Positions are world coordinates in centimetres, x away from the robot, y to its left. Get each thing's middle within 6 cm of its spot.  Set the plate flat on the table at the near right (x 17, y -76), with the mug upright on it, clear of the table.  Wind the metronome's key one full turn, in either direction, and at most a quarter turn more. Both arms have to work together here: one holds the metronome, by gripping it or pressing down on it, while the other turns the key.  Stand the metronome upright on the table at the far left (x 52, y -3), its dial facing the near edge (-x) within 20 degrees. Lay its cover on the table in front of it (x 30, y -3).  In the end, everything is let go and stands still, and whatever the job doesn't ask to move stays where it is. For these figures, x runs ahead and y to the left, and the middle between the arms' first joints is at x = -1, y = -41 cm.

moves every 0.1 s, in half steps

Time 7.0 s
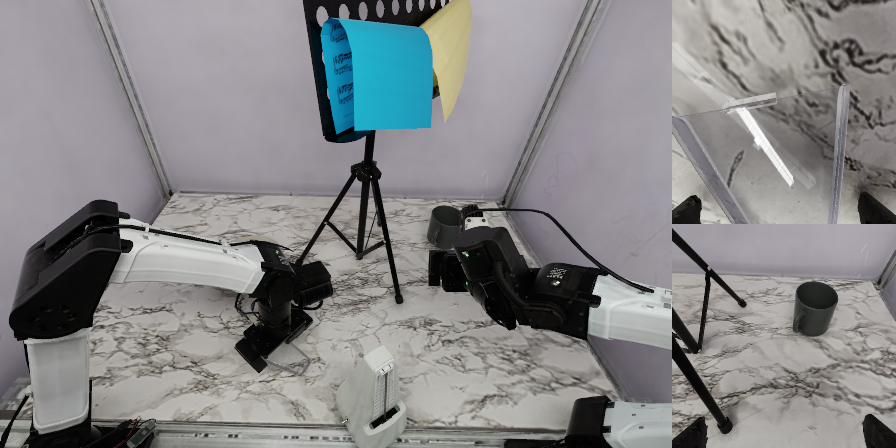C541 R560615361504546589600495498094 L472660334492600504566503575094

R477472464488506498500
R464468457487502500500 L498500499500500500495
R470470455485502499500 L498500499500500500495
R475472463490502498500 L498500499500500500490
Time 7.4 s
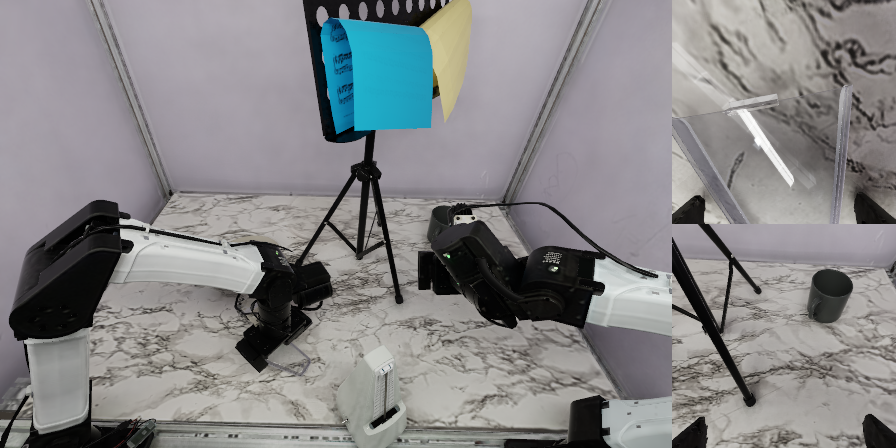C541 R552611355500552585600496502094 L472660334492600504566503575088

R465470455489498502500 L500498500500500500490
R466474452484496503500 L502498501500500500490
R472474460487496502500 L502498501500500500490
R462472452483490505500 L502498501500500500490
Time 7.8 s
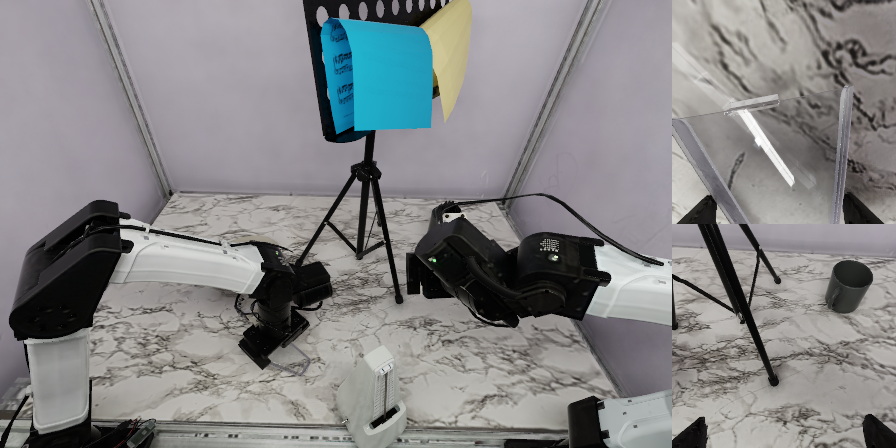C541 R546608349496557582600498506094 L472660334492600504566503575076

R458480445481484506500 L504498501500500500490
R463482450483486507500 L504498501501500498490
R455484443480480510500 L504498501501500498490
R454486439477478511500 L504498501501500498490
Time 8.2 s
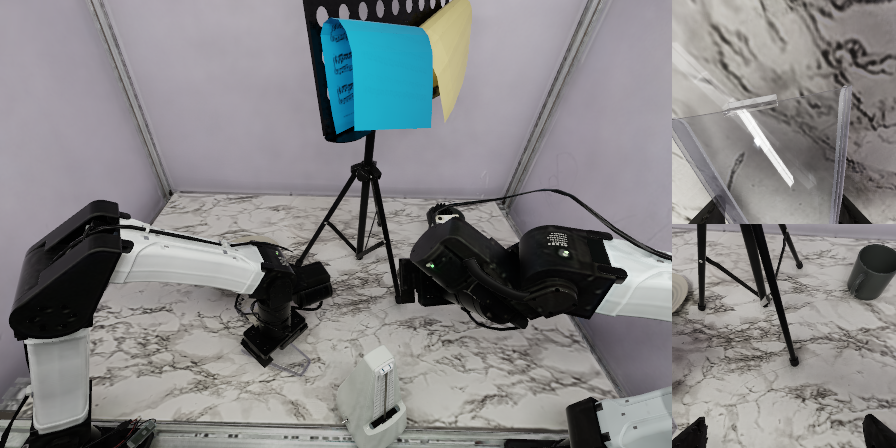C541 R539606341486564576599504515094 L472660334492600504566503575065

R461486448480480508500 L504498501500500500495
R457484438477476511500 L504486501500500500495
R457486431474472512500 L504474501500500500495
R451486418474468512500 L502454501500500500505
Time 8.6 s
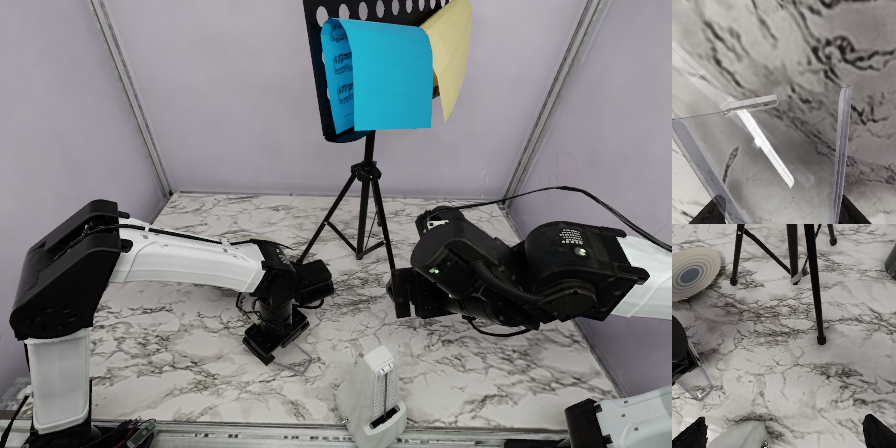C541 R533605333474570566596511526094 L473659335493600504566502576065

R449486411473466511500 L497440497
R456488410476470508500 L494436494
R462492410477472504500 L492436493
R474502412483478494500 L492448493
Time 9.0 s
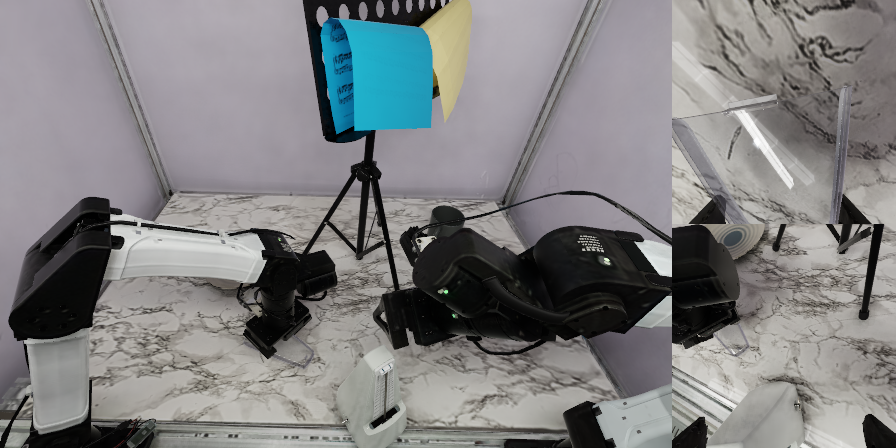C541 R526605320461576553590518540094 L474654335491600504565503576065

R484512415488482485500 L490460492
R497518425496488477500 L491470495
R508520437503494475500 L493474495
R514514454507498475500 L495474496
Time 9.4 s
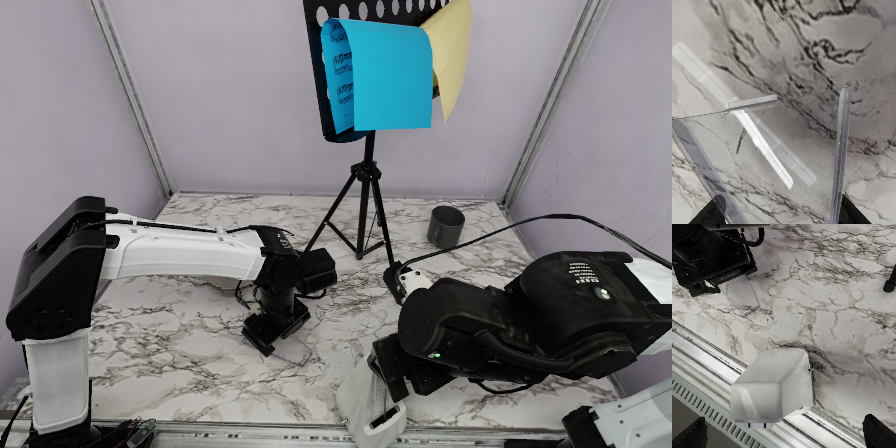C541 R523610307464582545587511549094 L473652335490599503565504576065

R517502476511502483500 L496474499
R511494487511504487500 L498476499
R507490492512502491500 L500484500
R503490491511500493500 L500494500
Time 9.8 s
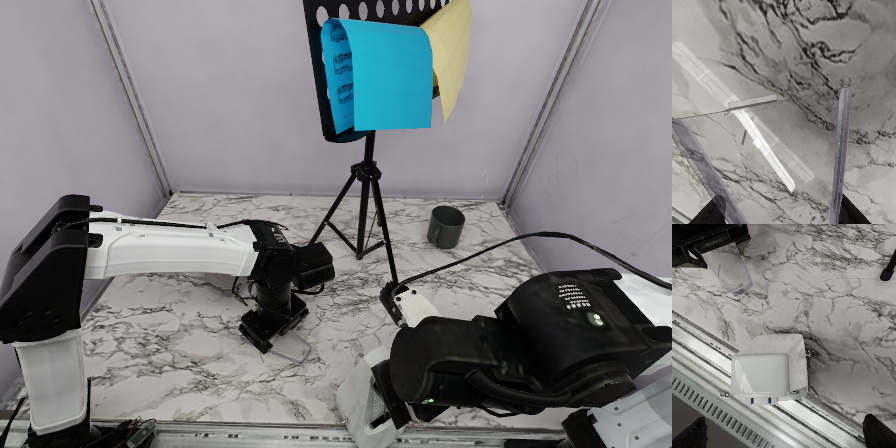C541 R524612302469584546586505550094 L473649334492600504565502576065

R502492490509500493500
R501490492508500495500
R501490492508500495500
R499488491510498495500
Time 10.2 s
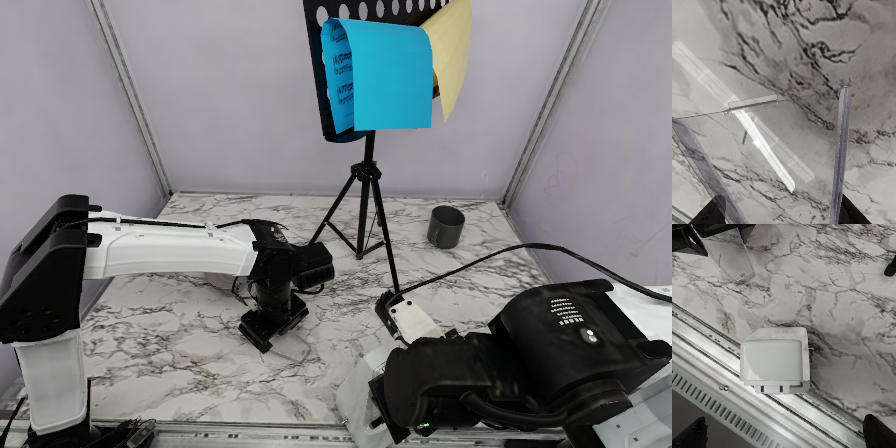C541 R523613300471584545586502552094 L473649334492600504565502576065

R499486496510500495500
R500484500510500497500
R502482505509502499500
R505482508509502499500
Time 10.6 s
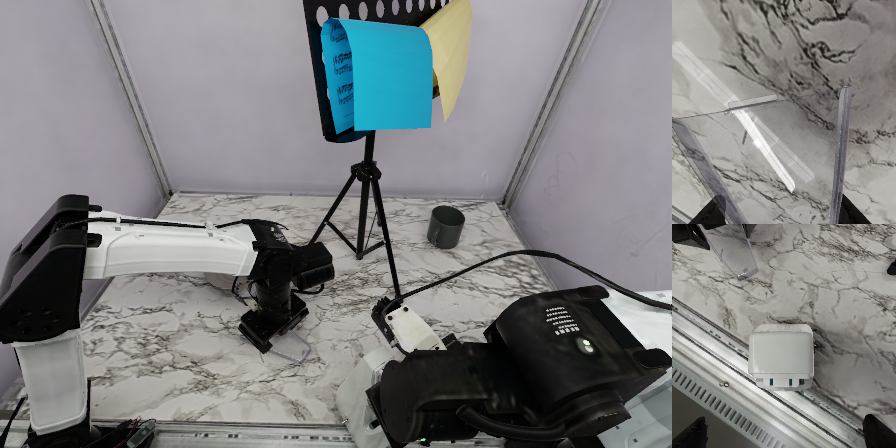C541 R523614298471585545585501553094 L473649334492600504565502576065

R505482508509502499500
R505482508509502499500
R504484508508502501500
R502490505506502500500
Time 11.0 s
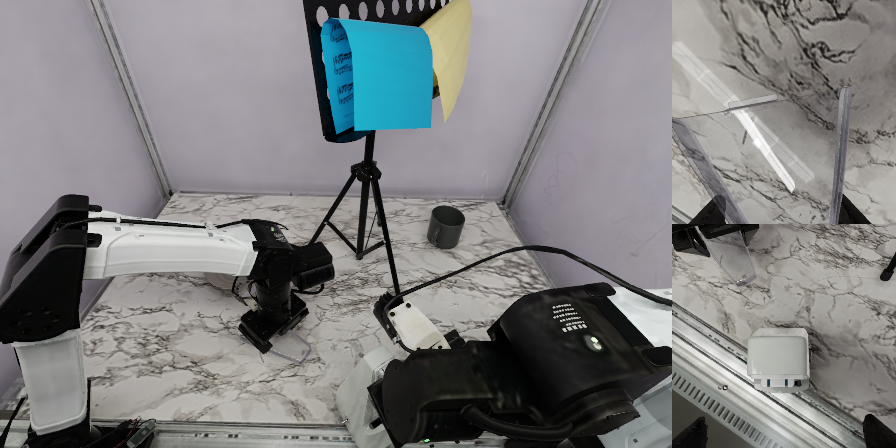C541 R523612299471583547585500552094 L473649334492600504565502576065

R503496503
hold
hold
hold
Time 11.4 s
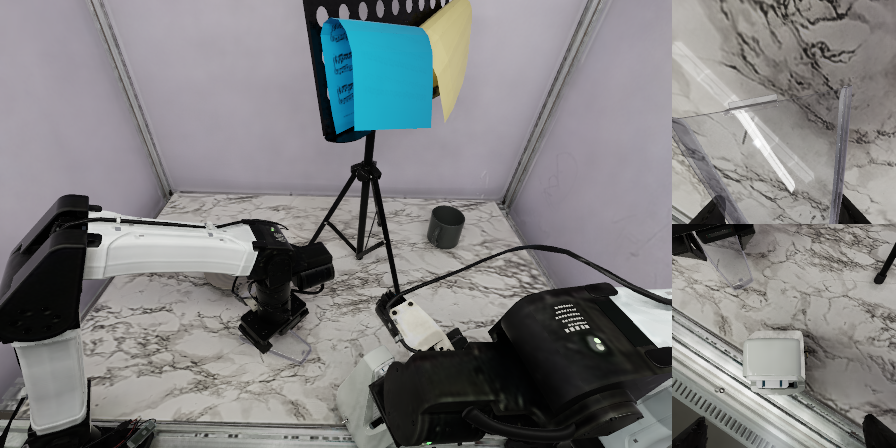C541 R524612300472582549586498552094 L473649334492600504565502576065

hold
R490514505 L482500508500500500490
R483528511 L462498518
R474548520 L437494528
R468566529 L420482539
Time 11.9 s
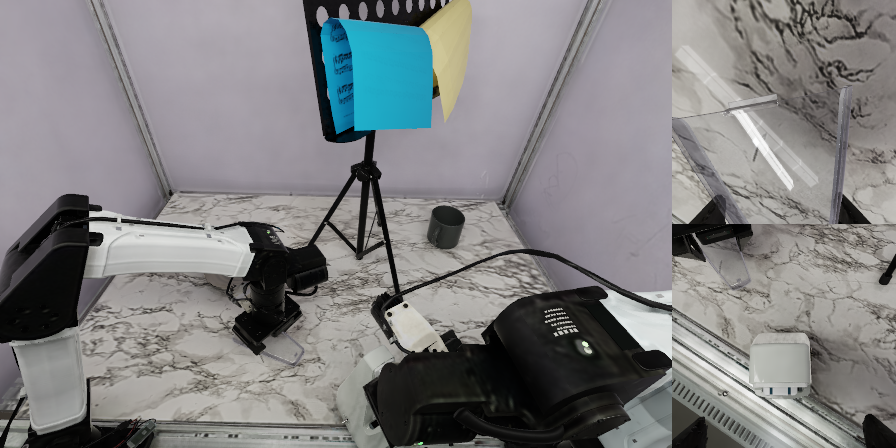C541 R522614300472582550586499551094 L468651335490599502565505576065

R473572533 L415470546504498495490
R472566530 L417468547504500495490
R475552521 L416474544503500497490
R477544517495494502500 L414480543
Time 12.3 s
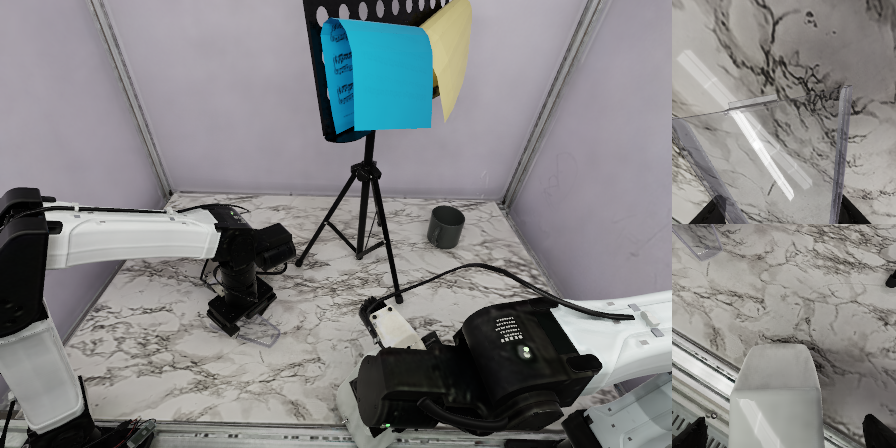C541 R519621305473582551587497550094 L457647341492600502562503578065

R483540513496496501500 L413484541503502499490
R486538510496496501500 L413484541503502499490
R491538507494494498500 L413488541504502499490
R493538508494494498500 L412490543504502499490
